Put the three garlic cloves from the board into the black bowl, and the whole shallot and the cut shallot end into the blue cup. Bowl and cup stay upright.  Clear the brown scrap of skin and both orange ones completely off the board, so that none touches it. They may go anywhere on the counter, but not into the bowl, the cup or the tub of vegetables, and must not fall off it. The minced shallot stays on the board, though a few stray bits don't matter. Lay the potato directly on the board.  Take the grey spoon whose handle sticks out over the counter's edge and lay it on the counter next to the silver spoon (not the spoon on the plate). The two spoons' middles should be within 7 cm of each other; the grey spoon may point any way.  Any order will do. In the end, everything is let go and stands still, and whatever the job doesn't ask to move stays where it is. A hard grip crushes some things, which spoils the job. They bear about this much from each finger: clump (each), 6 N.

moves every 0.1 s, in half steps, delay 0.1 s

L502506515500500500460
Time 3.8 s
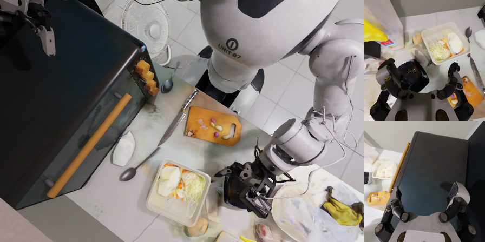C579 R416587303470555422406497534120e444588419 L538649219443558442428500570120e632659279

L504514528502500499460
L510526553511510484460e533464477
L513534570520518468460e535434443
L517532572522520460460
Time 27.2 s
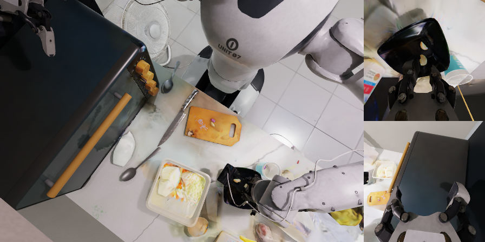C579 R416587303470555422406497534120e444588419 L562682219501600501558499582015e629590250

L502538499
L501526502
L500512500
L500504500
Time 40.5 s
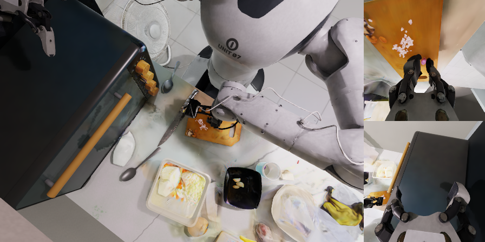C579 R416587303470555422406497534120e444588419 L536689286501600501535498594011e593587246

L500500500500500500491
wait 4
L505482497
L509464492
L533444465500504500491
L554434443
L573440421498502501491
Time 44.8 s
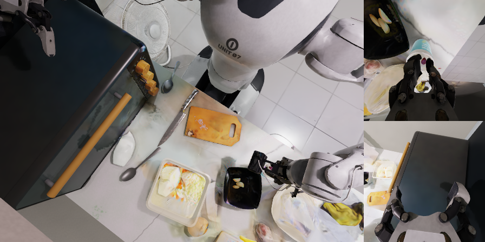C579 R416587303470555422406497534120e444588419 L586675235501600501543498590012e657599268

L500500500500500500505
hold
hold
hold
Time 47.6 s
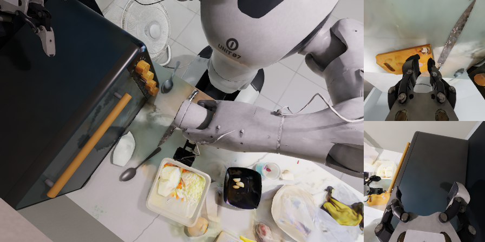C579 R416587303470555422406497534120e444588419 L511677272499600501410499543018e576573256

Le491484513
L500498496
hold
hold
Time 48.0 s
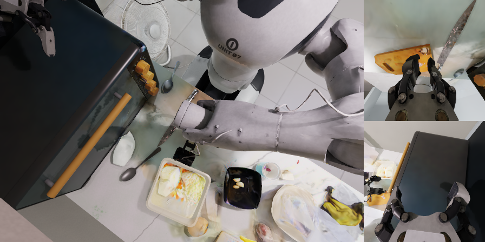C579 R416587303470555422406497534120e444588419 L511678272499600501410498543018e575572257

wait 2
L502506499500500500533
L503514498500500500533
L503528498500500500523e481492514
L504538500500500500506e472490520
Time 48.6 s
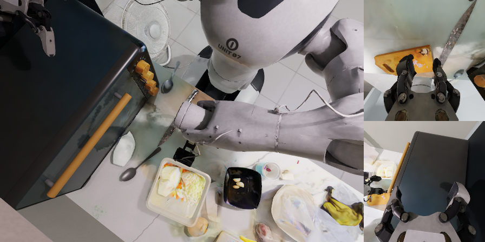C579 R416587303470555422406497534120e444588419 L511680272498600502410497543050e574572258

L506526494
L501520494
L499522498e475492520
L501524502e472486527
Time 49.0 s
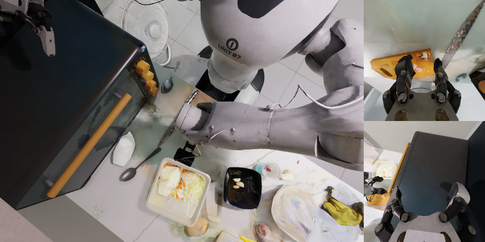C579 R416587303470555422406497534120e444588419 L511685272498600502410497542051e570571261

L504512495
L501510494
L501512497e483492518
L502516499e479492520
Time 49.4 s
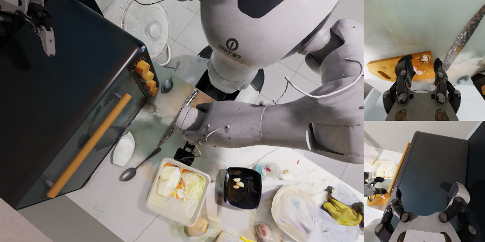C579 R416587303470555422406497534120e444588419 L511688272498600502410498543051e567569264

L502512496
L501512497
L500508500
L503506501e490496511
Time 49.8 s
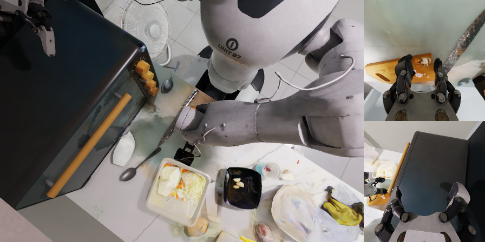C579 R416587303470555422406497534120e444588419 L511690271498600501410498543051e565569266

L503504501e490494511
L503504501
L503504501
L503504501
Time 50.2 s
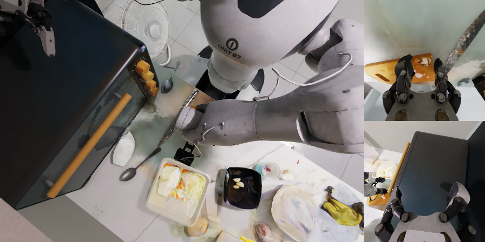C579 R416587303470555422406497534120e444588419 L511690272498600501410498543051e564568267

L503504501
L503504501
L503504501
L503504501500500500460
L503504501500500500460
L502504503502500499460
L502504503502500499465
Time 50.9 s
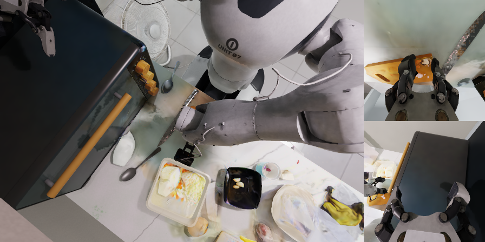C579 R416587303470555422406497534120e444588419 L511689271498600501409498542036e564568267

L502504503502500499465
L502504503500500500465
L502504503
L502504503
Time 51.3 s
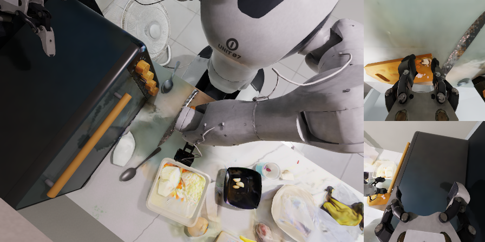C579 R416587303470555422406497534120e444588419 L511689271498600501409498542036e564568267

L502504503
L502504503
L502504503
L502504503
L502504503
L502504503
L501490502
L498474501502502499490
L489462493500522500490
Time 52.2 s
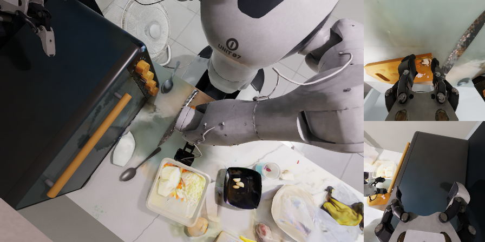C579 R416587303470555422406497534120e444588419 L512688272499600502410498543036e564567268

L479460482498538501490
L468468475498544501490
L463478471498546501490
L463492471498542501490
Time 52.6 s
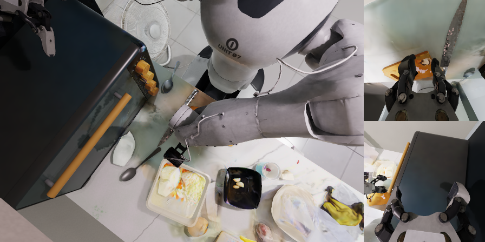C579 R416587303470555422406497534120e444588419 L506682268499600502428498569036e563565270

L466502472500540500490
L472514478500536500490
L476520480500532500490
L482522486499530498490e486532490
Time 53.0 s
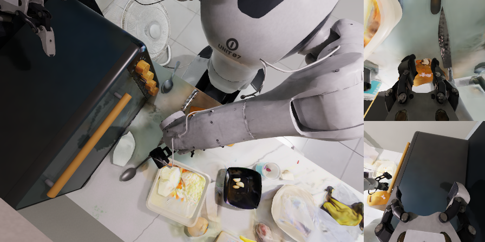C579 R416587303470555422406497534120e444588419 L500683263499600502449498586036e559569271

L485524488499526498490e490532485
L489522497503522501490
L492520495501518502490
L495522496500510500490
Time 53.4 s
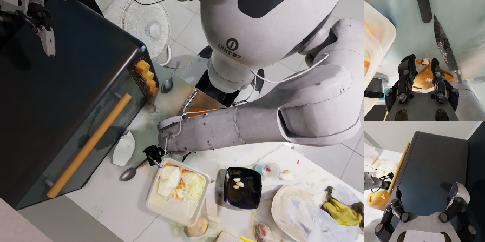C579 R416587303470555422406497534120e444588419 L498688261500600502465498594036e556574270

L495526496
L498522497
L499516498e501518487
L499508498e504512488
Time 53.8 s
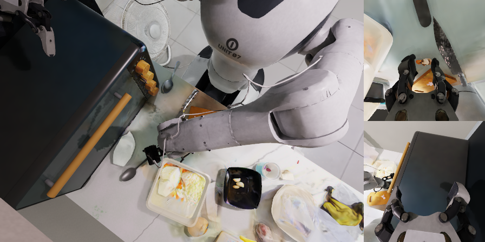C579 R416587303470555422406497534120e444588419 L497692260500600501466499594036e555577269

hold
hold
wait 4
L500500500500502500514
L500500500500502500512
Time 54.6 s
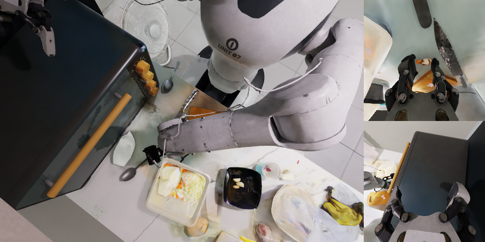C579 R416587303470555422406497534120e444588419 L497692260500600502466499594037e556578268

L501500502500500500510
hold
hold
hold
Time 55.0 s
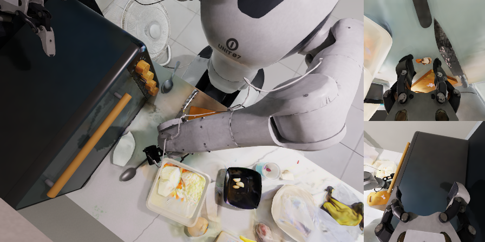C579 R416587303470555422406497534120e444588419 L497692260500600502466498594047e556577268

hold
L504484502
L507470503
L528448518500504500500
L547434534500508500500
L560436543498508501500
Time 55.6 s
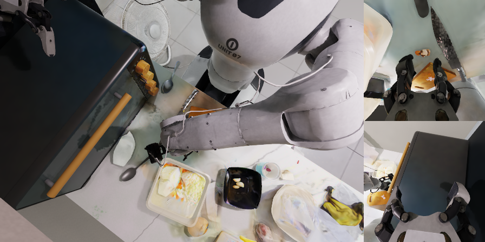C579 R416587303470555422406497534120e444588419 L502683264500600502469498595047e561570268

L565448547498508501500e566446492
L563468543500508500500e558466487
L552482541502508499500
L534498524
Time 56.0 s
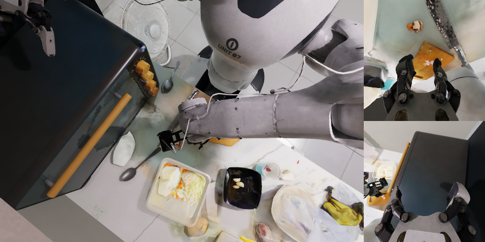C579 R416587303470555422406497534120e444588419 L514676272500600502473498596047e571561267

L517506513
L508506505
L506502501
hold
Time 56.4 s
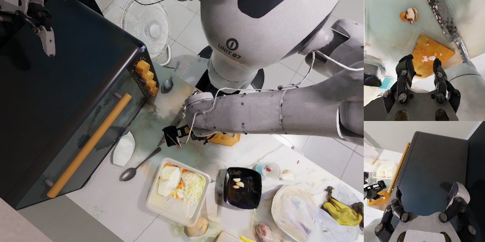C579 R416587303470555422406497534120e444588419 L516677274500600502474498597047e572560268

hold
hold
L503508498500500500475
L505516497500500500475
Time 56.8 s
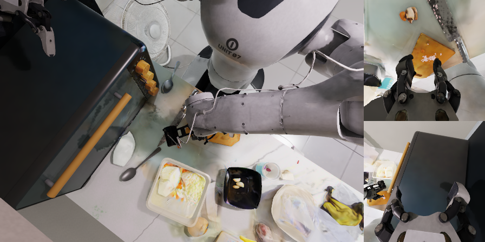C579 R416587303470555422406497534120e444588419 L516677274500600501474499597039e572560267

L506530499500500500483
L506538501
L507528503
L507524503
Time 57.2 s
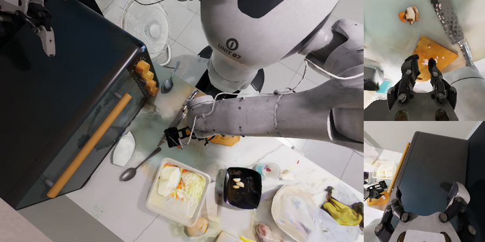C579 R416587303470555422406497534120e444588419 L517682274500600502474498597022e571563266

L503524501
L503524501
L500516500
L500514500e498514489
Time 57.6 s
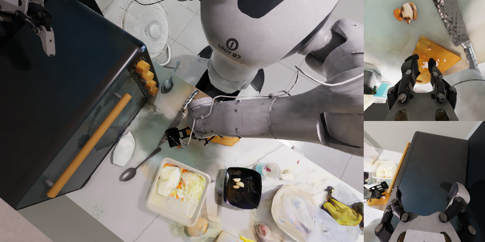C579 R416587303470555422406497534120e444588419 L517686274500600502474498597022e569565265

L500514500e498516489
L499514503
L498514501
L497514499
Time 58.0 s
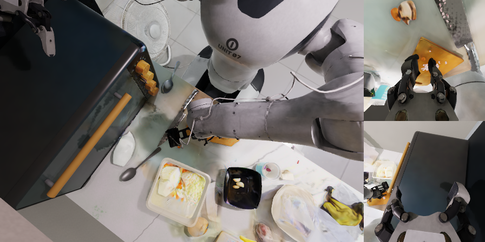C579 R416587303470555422406497534120e444588419 L517689274500600502474498597022e569567264

L500510500
L500504500
hold
hold
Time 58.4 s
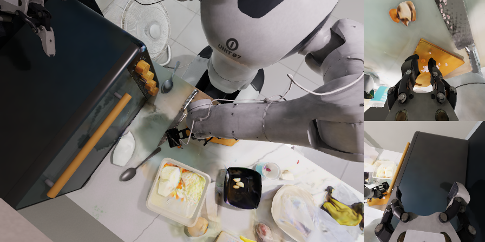C579 R416587303470555422406497534120e444588419 L517689274500600502474498597022e568568264

hold
L500502500500502500479
L500502500500502500479
L500502500500500500489
L500502500500500500494
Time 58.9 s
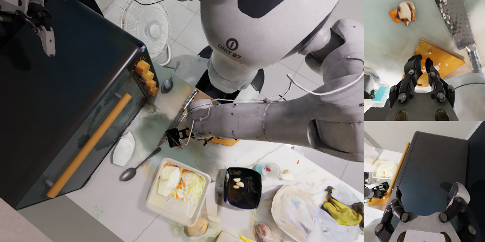C579 R416587303470555422406497534120e444588419 L517690274500600501475499597008e568568264

L500502500500500500494
L500500500500500500494
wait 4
L499488494
L495476489
L485470469500512500494
L478472453500524500494
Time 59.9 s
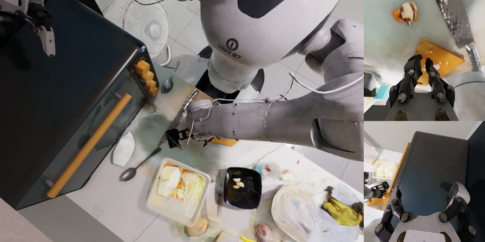C579 R416587303470555422406497534120e444588419 L516687272501600502479498598008e569567264

L477488444498526501494
L478502450498524501494e499518487
L487516464500520500494e497526483
L489522474501516502494
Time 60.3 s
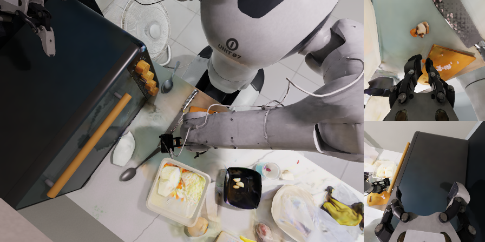C579 R416587303470555422406497534120e444588419 L512687262501600501496499600008e568569263

L494524483500510500494
L496524490
L498518497
L499512498
